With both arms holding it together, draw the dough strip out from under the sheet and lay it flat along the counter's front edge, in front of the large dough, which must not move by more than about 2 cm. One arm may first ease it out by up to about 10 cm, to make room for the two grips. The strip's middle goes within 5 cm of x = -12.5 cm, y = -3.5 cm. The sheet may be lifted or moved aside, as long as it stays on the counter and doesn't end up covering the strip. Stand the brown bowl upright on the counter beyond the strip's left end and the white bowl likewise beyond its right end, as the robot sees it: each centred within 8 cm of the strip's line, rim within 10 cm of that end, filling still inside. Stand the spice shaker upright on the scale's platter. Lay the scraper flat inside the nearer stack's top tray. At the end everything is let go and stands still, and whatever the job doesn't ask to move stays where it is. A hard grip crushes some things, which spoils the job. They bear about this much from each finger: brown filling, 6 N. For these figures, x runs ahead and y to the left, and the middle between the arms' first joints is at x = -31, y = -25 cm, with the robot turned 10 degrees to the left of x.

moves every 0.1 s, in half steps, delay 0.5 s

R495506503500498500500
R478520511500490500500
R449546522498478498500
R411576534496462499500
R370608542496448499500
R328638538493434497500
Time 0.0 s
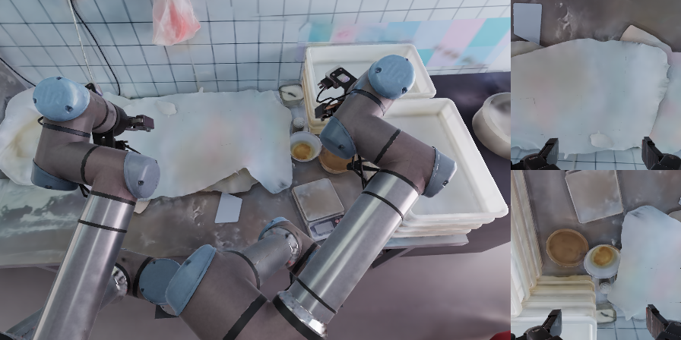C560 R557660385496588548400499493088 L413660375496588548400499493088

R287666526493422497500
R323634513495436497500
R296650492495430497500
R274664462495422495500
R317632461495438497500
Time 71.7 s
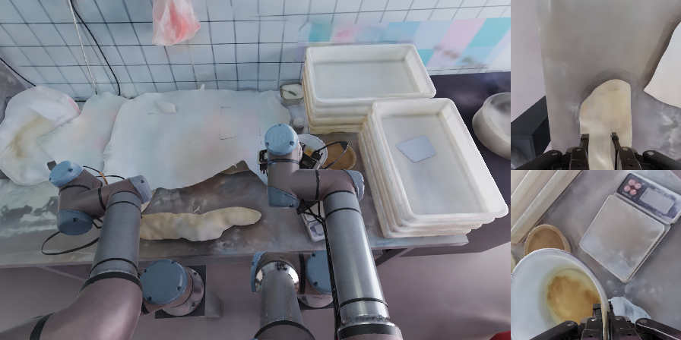C560 R532709372523592532447539425007 L396738335528596492498509600025

hold
hold
R497504496
R485516487498502502493
R469536469499506504493
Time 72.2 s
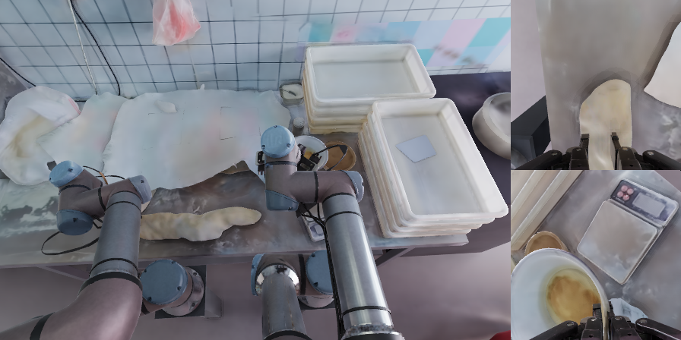C560 R532707370525592531445540427007 L396738335528596492498509600025

R451560449497510505493
R434582425495514505493
R425598403495518505493
R422612385497520505493
R425620368496522503493
R435624358498522500493
R448622353500522498493
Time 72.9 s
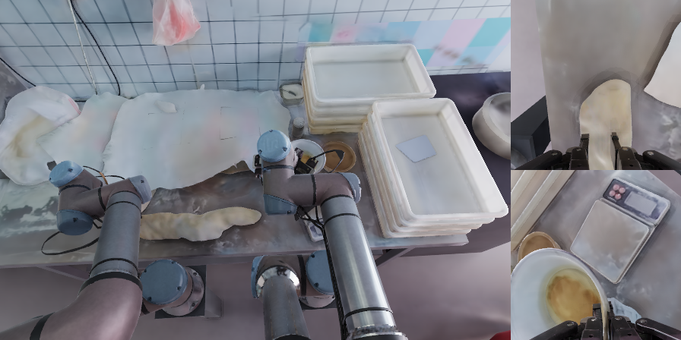C560 R528710367525592530443539428007 L396738335528596492498509600025

R463616354502522498493
R477604364503520495493
R490590378503518495493
R498574398505514495493
R501556424504510497493
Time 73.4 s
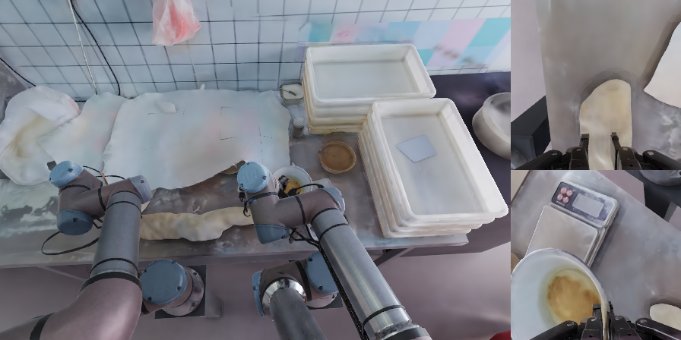C560 R517726349526593526435537433007 L396738335528596492498509600025

R504536450502506498493
R502522471
R503512485
R502508491
R501506496
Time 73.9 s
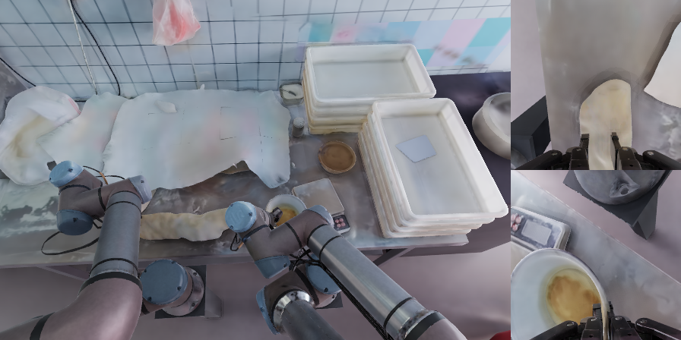C560 R513741330530592525429539441007 L396738335528596492498509600025

R502504498
R502504498
hold
R500510500
R500516500
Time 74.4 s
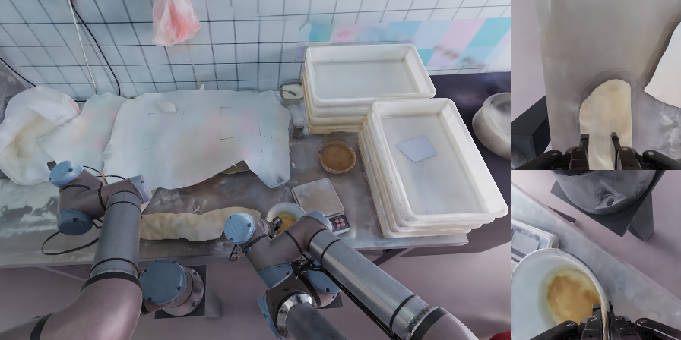C560 R513744326531592525428540442007 L396738335528596492498509600025

R500524500
R500528500
R500526502
R498524502
R498516502500500500520
R498510502500500500520
R500504500502500500520
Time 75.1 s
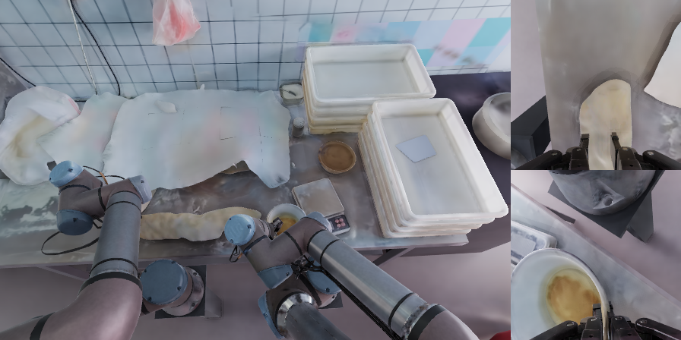C560 R514746325531592524429540442007 L396738335528596492498509600025

R500502500502500500520
R500500500500500500511
hold
hold
hold
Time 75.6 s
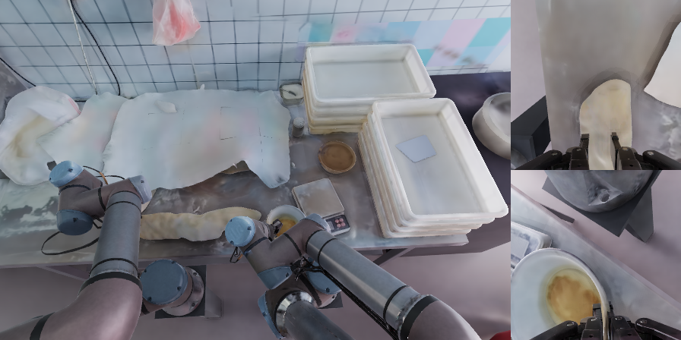C560 R513749325531592524429540442011 L396738335528596492498509600025

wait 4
R496488499
R493478495
R490468492
R487462488
R485458487
R485456487
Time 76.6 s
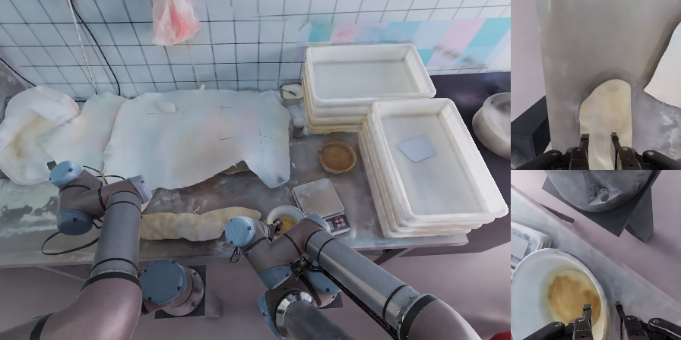C560 R514749325531592524429540442026 L396738335528596492498509600025

R485456487502500500540
R485456487502500500540
R488466490502500500540
R493478493500500500540
R495488495500500500532
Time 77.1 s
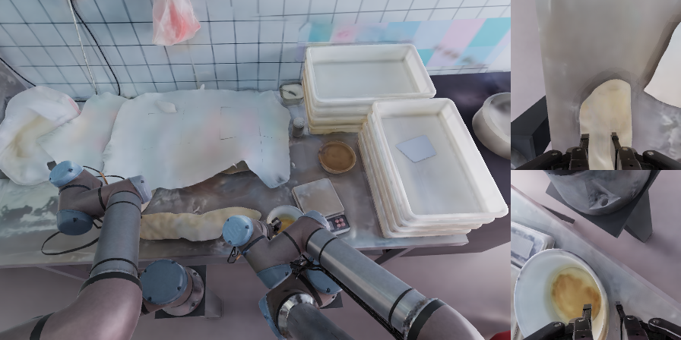C560 R512745324531592524429540442026 L396738335528596492498509600025

R498494498500500500516
hold
hold
hold
hold
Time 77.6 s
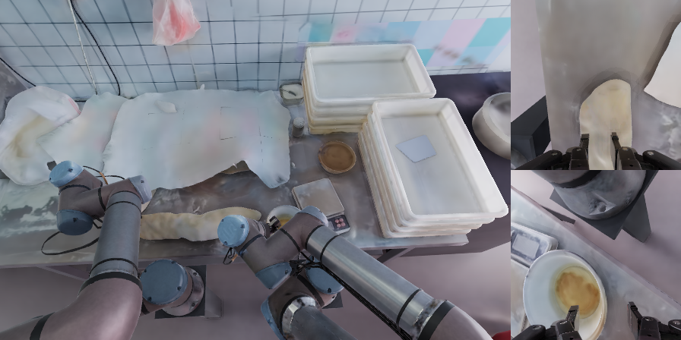C560 R510739323531592525428540443060 L396738335528596492498509600025

hold
R499498504500502500500
R497490515502510502500
R491478535507520503500
R485462560511532504500
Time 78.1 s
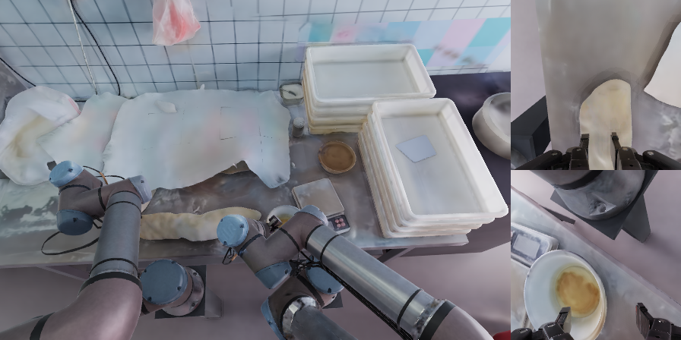C560 R510739323531592525428540443070 L396738335528596492498509600025

R481448587515546505500
R476436617522560506500
R476428646526572507500
R477424672530584506500
R480424698532592508500
R489426720536600509500
R499434739540606508500
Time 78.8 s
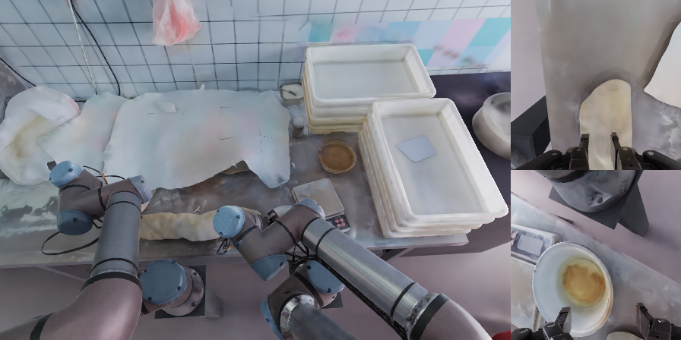C560 R508735329533591525422541453070 L396738335528596492498509600025

R512444755542610508500
R515462699534584505500
R527472705536586505500
R540482712538588505500
R557492731542596504500
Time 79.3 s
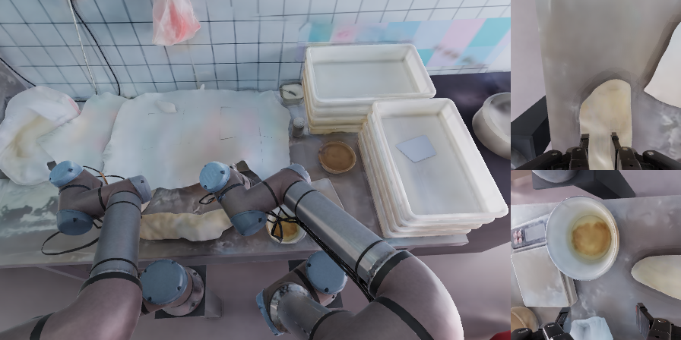C560 R504723354539589523409541497070 L396738335528596492498509600025

R573502744544600504500
R563506691535578501500
R574516687535576501500
R581524680535576499500
R593532681536578499500
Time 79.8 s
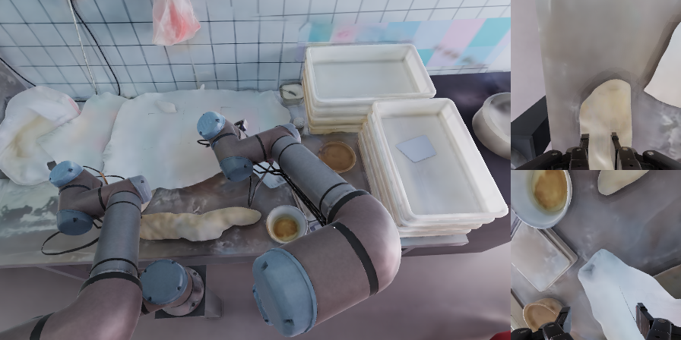C560 R507717387547586519419533548070 L396738335528596492498509600025

R601538678536576499500
R600542662534572497500
R593540638530562498500
R581536610524550497500
R561528580518536498500
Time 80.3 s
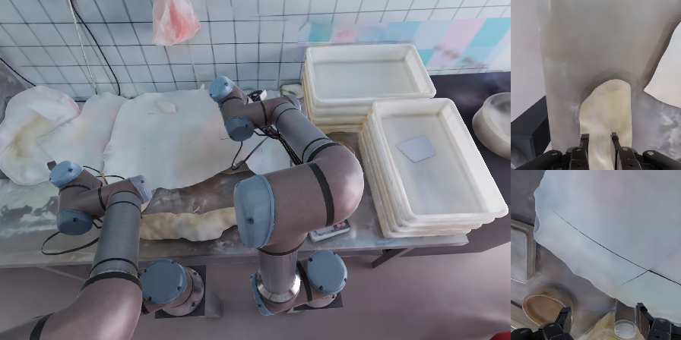C560 R516718418553584514448519583070 L396738335528596492498509600025

R543520551512524500500
R526512529506514499500
R515508515504508499500
R510506508
R507504503
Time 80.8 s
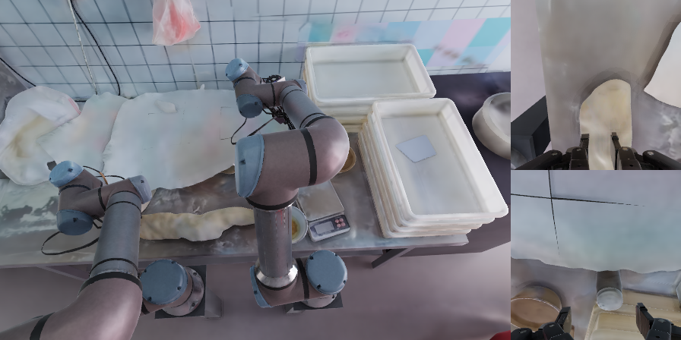C560 R530723441557581508480504598070 L396738335528596492498509600025

R504504501
R504502501
hold
hold
hold
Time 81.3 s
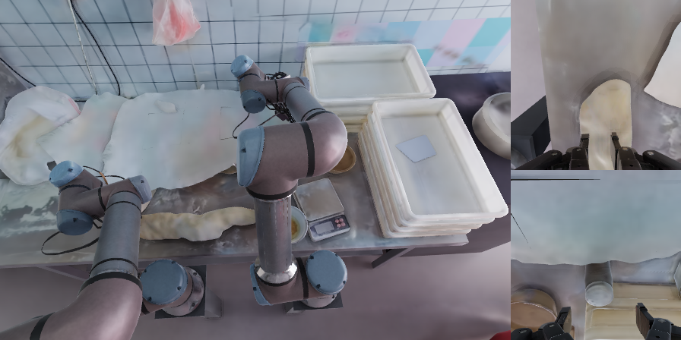C560 R533725446558581507488500599070 L396738335528596492498509600025

hold
hold
R504510499
R508518500
R512528500
